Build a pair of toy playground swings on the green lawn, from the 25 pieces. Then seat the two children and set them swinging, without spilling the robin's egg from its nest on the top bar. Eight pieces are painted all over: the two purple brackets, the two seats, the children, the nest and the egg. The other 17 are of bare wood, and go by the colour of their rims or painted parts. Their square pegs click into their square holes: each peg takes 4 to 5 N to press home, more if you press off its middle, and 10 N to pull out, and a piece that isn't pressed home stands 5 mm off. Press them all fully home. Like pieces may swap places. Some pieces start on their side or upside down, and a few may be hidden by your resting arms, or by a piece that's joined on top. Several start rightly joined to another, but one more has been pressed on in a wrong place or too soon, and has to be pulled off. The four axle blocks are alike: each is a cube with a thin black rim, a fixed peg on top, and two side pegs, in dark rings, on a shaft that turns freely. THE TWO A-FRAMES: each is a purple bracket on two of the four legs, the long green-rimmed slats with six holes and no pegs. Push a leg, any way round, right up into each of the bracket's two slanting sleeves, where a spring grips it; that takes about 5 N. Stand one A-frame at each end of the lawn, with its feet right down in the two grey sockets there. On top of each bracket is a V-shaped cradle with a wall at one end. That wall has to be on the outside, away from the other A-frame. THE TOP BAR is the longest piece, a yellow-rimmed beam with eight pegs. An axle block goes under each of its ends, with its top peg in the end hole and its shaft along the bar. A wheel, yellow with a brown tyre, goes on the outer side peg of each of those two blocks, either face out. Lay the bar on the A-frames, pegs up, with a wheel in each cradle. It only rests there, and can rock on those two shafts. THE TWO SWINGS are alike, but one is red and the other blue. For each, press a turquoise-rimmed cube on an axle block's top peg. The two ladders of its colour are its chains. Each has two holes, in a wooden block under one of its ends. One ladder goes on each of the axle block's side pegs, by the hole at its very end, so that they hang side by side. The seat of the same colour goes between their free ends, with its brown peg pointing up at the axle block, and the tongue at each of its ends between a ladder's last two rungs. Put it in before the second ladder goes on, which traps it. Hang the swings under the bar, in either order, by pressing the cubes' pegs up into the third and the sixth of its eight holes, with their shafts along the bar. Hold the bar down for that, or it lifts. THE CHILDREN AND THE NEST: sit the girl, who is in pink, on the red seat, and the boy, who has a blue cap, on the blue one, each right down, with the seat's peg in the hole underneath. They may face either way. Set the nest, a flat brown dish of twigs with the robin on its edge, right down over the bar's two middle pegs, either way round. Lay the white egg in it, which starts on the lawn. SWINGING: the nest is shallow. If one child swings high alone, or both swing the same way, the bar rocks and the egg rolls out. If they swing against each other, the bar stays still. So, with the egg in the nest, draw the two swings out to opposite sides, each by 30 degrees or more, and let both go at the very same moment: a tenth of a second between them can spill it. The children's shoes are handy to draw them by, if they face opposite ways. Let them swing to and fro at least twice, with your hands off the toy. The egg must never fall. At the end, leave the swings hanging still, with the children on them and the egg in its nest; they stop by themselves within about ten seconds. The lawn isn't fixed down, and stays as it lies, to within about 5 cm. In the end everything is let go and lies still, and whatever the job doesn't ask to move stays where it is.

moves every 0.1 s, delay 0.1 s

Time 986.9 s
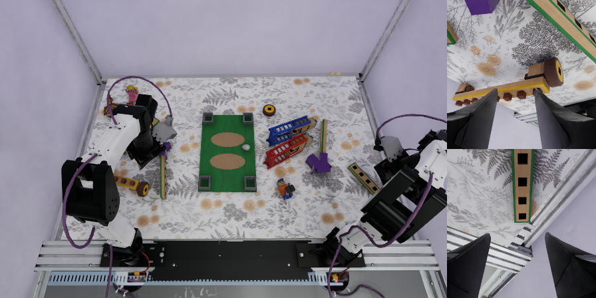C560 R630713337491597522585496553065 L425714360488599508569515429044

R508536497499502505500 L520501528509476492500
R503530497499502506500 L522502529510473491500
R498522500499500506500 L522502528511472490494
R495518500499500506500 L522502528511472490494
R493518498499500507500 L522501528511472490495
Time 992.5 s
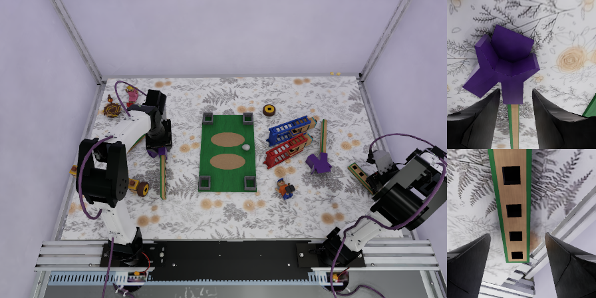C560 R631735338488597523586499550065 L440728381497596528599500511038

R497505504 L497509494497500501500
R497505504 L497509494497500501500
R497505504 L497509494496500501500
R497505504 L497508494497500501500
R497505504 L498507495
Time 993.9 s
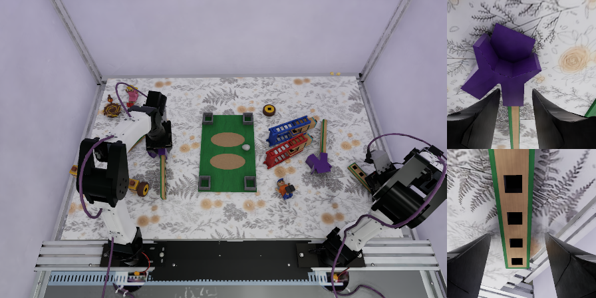C560 R630736338487597522586500552065 L440729380497596527599501511038

L498503498
L498502499
L499502499
L499502499
L499501499
L499502499
L499501499
R500500500500500500460 L498501499499500500462
R500500500500500500460 L498501499499499500462
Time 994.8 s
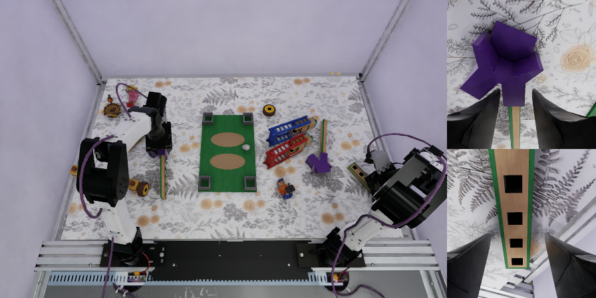C560 R630736338487597522586500552054 L439729379496596526599501511024

R500500500500500500460 L498501499499500500476
R500500500500500500469 L499501499499500500476
R500500500500500500469 L498501499499500500476
R500500500500500500469 L498501499
L498501499
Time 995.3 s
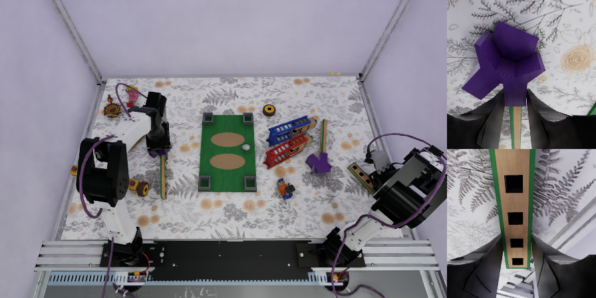C560 R630736338487597522586500552032 L439729379497596526599501511025

L498501499
L498501499
L498501499
L498494499
L498486499
L499474499500501500490
L500462500502503500490
L507455500507511500490
L513452499513518499490
L520452495517523499490
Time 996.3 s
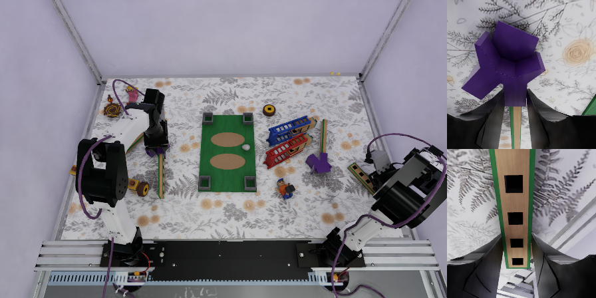C560 R630736338487597522586500552032 L438724379497597526600501508025

L525454492519526499490
R500492500 L531462489518528499490
R500485500 L534467491518528499490
R499471501 L536468492519527498490
R500457503500501501490 L538467492520527498490
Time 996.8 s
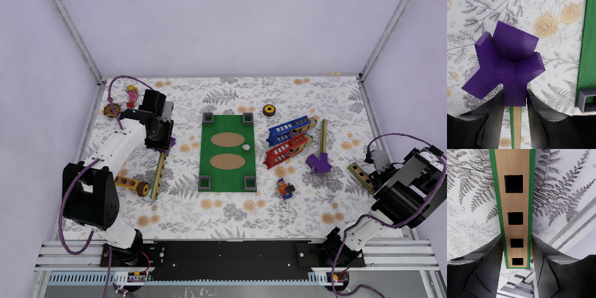C560 R630736338486597521586501552032 L446713373507591541598501480025

R493450511500501502490 L536467493520525498490
R483449517500502504490 L534468495519523497490
R471454519499502507490 L532471497518520497490
R474467511498502507490 L524477500514515498490
R473469510498504507490 L525477499514515498490
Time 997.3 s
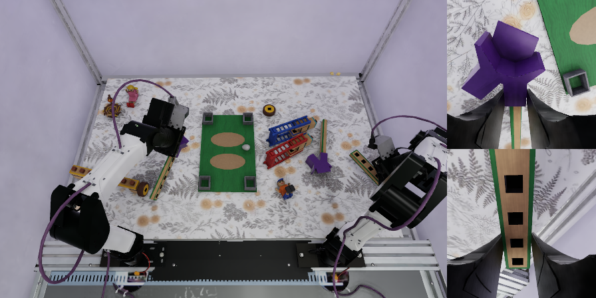C560 R627722346483596522585503553032 L456706368519584550591504458025

R471470512498504506490 L527476498514515497490
R466467518498504506490 L530473495516517497490
R473472515499503505490 L526474497514515497490
R472473513499504505490 L527473498515515496490
R470474512498505505490 L528474498515515496490
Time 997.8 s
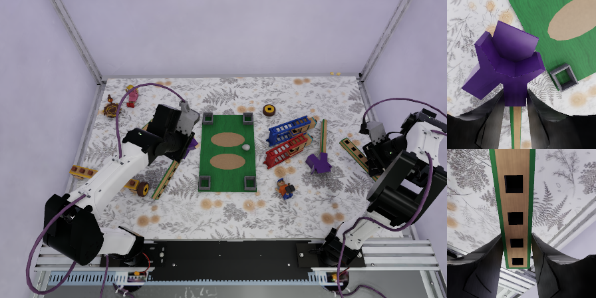C560 R617714352477595520585510552032 L463703364527580553584508446025

R464471517498505505490 L531473495516517496490
R471476514499503504490 L528474496515514496490
R470477512499504505490 L528472496516515496490
R470477511498505506490 L528472496516515495490
R464474515498505506490 L532471494517517496490
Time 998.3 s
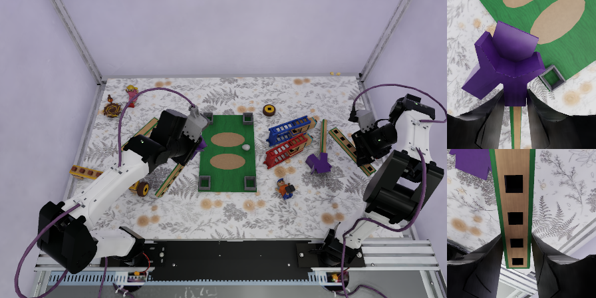C560 R606708358473595518586515549032 L469700361535576555575512435025

R470478513499503505490 L527473497515514495490
R469480511498504505490 L528472497515514495490
R469480509498505505490 L529472496516514495490
R463477513498504505490 L533470493517517495490
R470480511499503504490 L528472494515514495490
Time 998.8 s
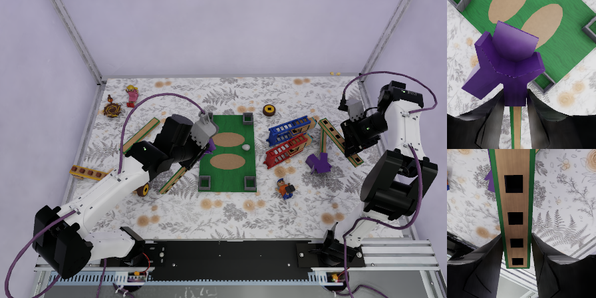C560 R594701364469594518585519548032 L477697357545571555564518425025

R469480510498504505490 L527470496516514494490
R468480509498505505490 L528469495516514494490
R462477512498504506490 L532468492517516494490
R468481509499503505490 L529470494515514494490
R468480508499504505490 L528469495516514493490
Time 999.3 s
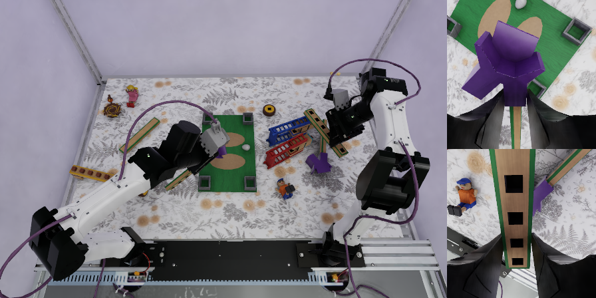C560 R580695369465592517585523548032 L485694353553566553552524418025

R468480506498505505490 L528469494516514493490
R462477509498504505490 L532467491517517493490
R468480507499503504490 L528468492515514493490
R468481506498503504490 L528467493515515492490
R468481505498504505490 L528466493516515492490
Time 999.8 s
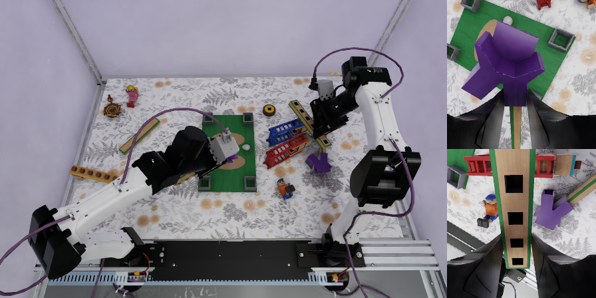C560 R568690372461591516584528546032 L491692350560562551541531414025

R461477508498504505490 L532464490517517491490
R468481505499503504490 L528466491515515491490
R467480503499503505490 L528465490515515491490
R467480502498504505490 L528465490516516491490
R461477504499504505490 L531464488517518491490
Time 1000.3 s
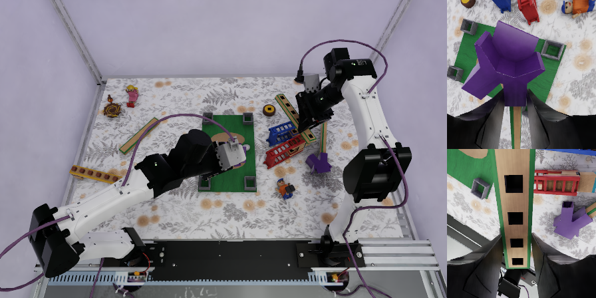C560 R556685375458590515584532543032 L497689347568557547529538412025

R468481503499503504490 L528466490515515491490
R467481501499503505490 L527466490515515491490
R467480500498504505490 L527466490515516491490
R460477501499504505490 L530464488516518491490
R468481500499503504490 L526467490514515491490
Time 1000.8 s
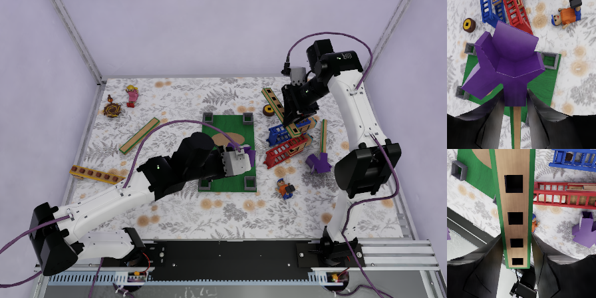C560 R542680377454588515583536542032 L503686344575552541516546413025

R468482497499503505490 L526466491515516491490
R468481496498504505490 L527466491515517491490
R461478496499504506490 L529465489516519491490
R469481497500503505490 L526466490514516491490
R468481492499503505490 L524464491515516490490
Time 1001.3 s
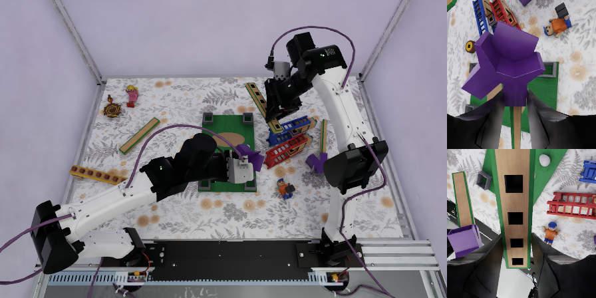C560 R528675376450585514581541541032 L508685342581549533503552415025

R470481490498504506490 L523462493516516489490
R467479490499504506490 L523461494516517489490
R470481490499503506490 L521463494515516490490
R477484488500503506490 L519466494514515490490
R485487487500503506490 L516465496513513490490
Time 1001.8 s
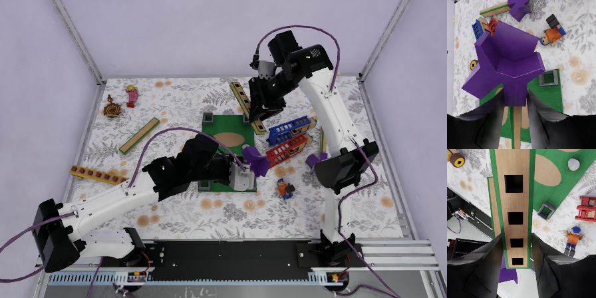C560 R517670372446583512580547538032 L511683339585546524491559419025

R490488487500503505490 L515464497512511489490
R491482487503502506490 L513466499512510490490
R491476489506502507490 L513467499511509490490
R495478489507501506490 L512468499510507490490
R499481491507501505490 L511468499509506490490
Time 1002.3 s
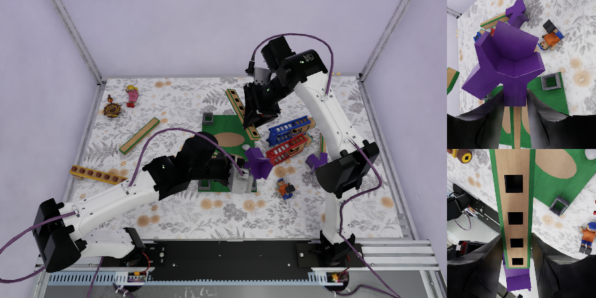C560 R514672367445583508580550533032 L512682339587544520486562423025

R501484492507501505490 L511468499508505490490
R501485492507501504490 L510469499508504490490
R501485494507500504490 L510469500508504490490
R499483497507500504490 L510469500508504491490
R499484499507500504490 L510470500507504491490
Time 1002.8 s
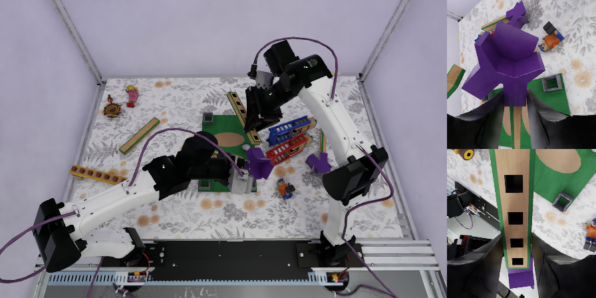C560 R515671364444582509580551532032 L513682339588544519485563424025

R498485500507500504490 L509470500507503491490
R498486499506500503490 L509470500507503491490
R499485499506500503490 L509470500507503491490
R499485499506500503490 L509470500507503491490
R499485499506500503490 L509470500507503491490
R499485499506500503490 L509470500507503491490
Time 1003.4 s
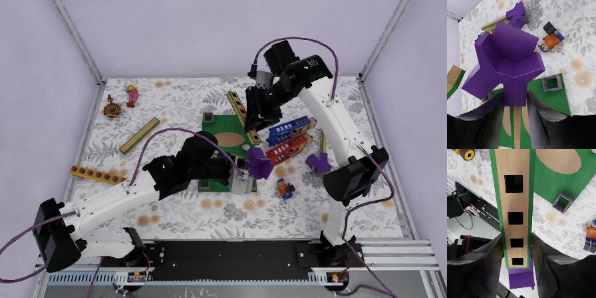C560 R515671364444582509580551532032 L513682339588544519485563424025

R499485499506500503490 L509471500507503491490
R499484499507500503490 L507473499506503492490
R499485499506500503490 L506478499505502494490
R499488500505500503490 L503482498504502495490
R499493501504500502490 L502485498503501496490
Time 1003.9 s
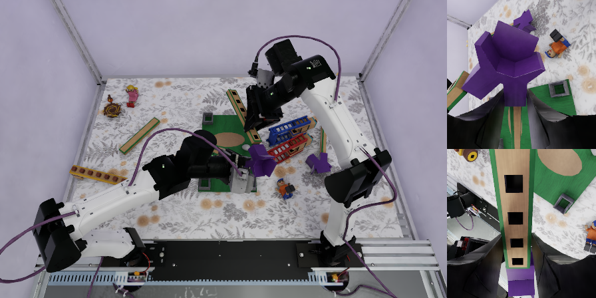C560 R515669363442581512579551534032 L515678339590539519487566426025

R499495502503500501490 L502485498503501496490
R499496502 L502486498503501497490
R500496501 L502486498502501497490
R500496501 L502486498502501497490
R500496501 L501487498502501497490
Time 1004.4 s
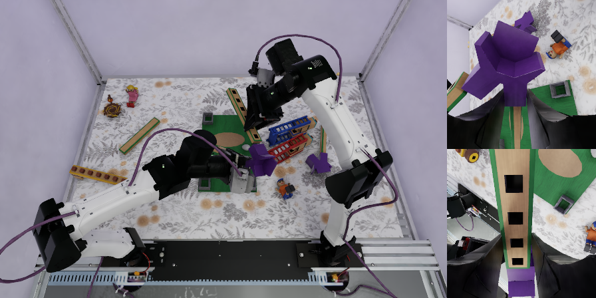C560 R515669363442581512579551535032 L515678340590538519487567427025

R500496501 L501488498502501497490
R500496501 L501488498502501497490
R500496501 L501488498502501497490
R500496501 L501488498502501497490
R500497501 L501488498502501497490
R500497501 L501488498502501497490
R500498501 L501489499502501497490
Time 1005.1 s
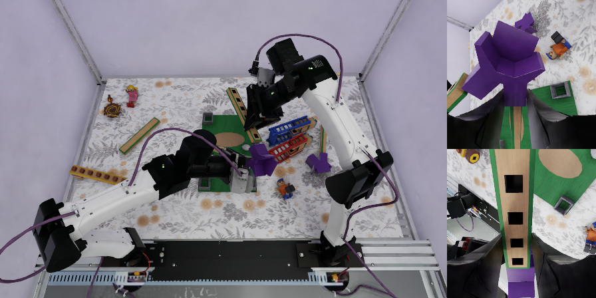C560 R515668364442580513578551535032 L515677339591538519487567427025

R500498501 L501489499502500498490
R500498501 L501492499
R500498500 L500496500
R500498500
R500498500
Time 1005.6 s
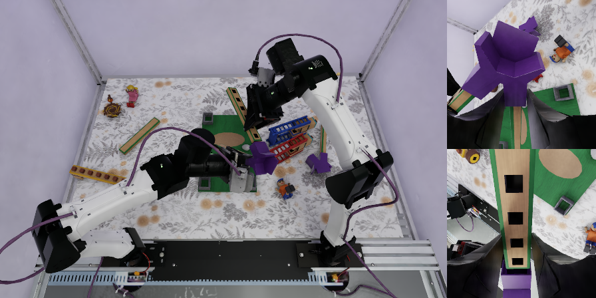C560 R515668364442580513578551535032 L515675339592536519488568428025

hold
hold
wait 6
R501500498
R501500497
R502501495500501499490
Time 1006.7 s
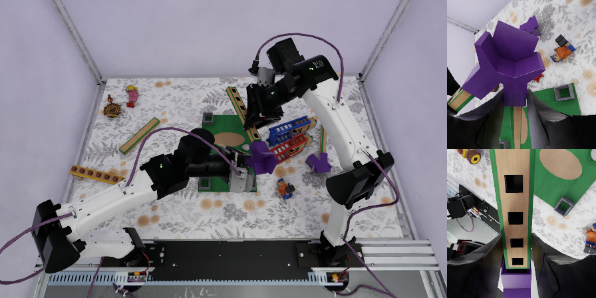C560 R515667363441580514578551536032 L515675339592535519489568428025

R502502495
R502503497
R501504499
R502505500
R502505500
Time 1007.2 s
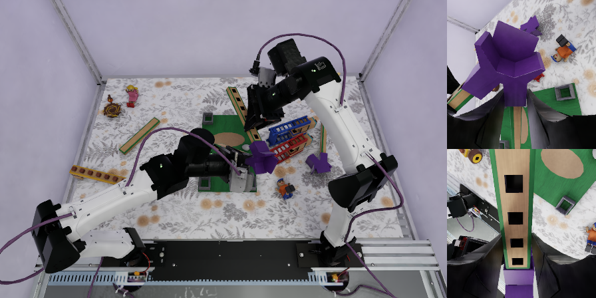C560 R515666362441579514578551536032 L515674340592535520489569428025

R502504500
R502504500
R502504500
R502504500
R502504500
R502504500
R501503500
hold
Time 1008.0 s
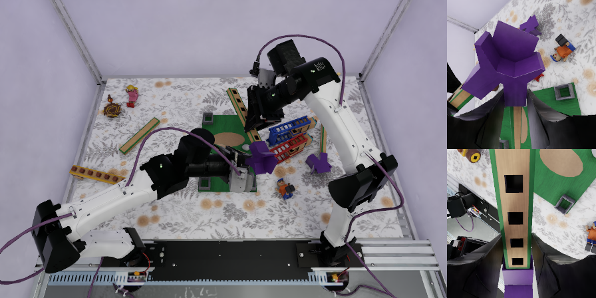C560 R515667362442580514579551535032 L515675339591536519489568428025

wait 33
R499500500500499500490
R498500500501498500490
R498500500
R498500500
hold
hold
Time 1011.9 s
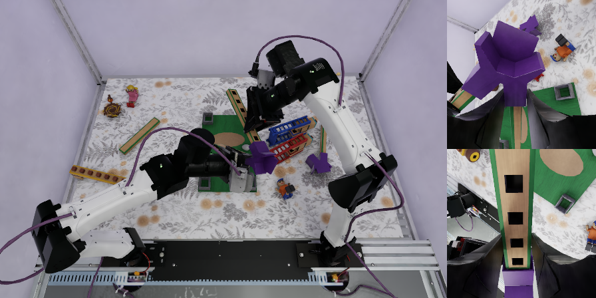C560 R515668361442580514579550536032 L515675339591536519489568428025

hold
hold
hold
hold
hold
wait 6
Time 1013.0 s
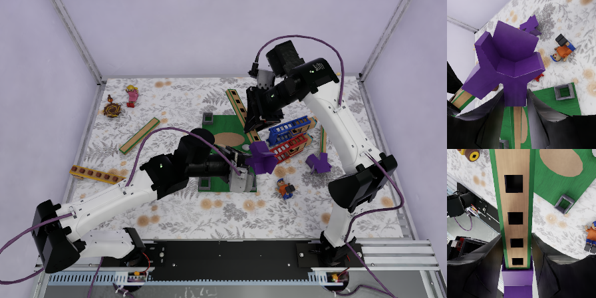C560 R515668361442580514578550537032 L515675339591536519489568428025

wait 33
R501500499
R503501498
R503501497
R503501496
R503501496
R503501496
R503500496
